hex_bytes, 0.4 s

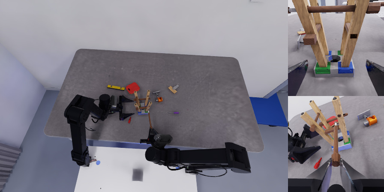R 44 843 273, -25 34 91, 91 41 10, 12. L -75 918 447, 99 14 9, 8 2 -100, 87. Camera 973, 0 86 50, 100 0 0

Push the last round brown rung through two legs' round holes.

82580786C7F28137EAFFF7F07D28A57FB8067EE000
